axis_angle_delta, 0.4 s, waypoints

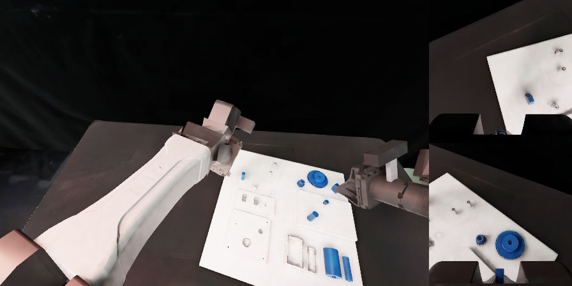R 420 -297 85, 67 33 -66, 44 -90 0, 9. L 471 32 81, 48 -28 -83, -51 -86 0, 11. Camera 192 55 550, 63 0 -78, 4 -100 2

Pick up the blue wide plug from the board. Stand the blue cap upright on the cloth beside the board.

right position: -1.0 2.3 1.6; rotation: 0.05 -0.14 0.99 11.7; gripper: 0.0
left position: 1.2 5.3 0.6; rotation: -0.46 -0.88 -0.10 2.2; gripper: 0.0
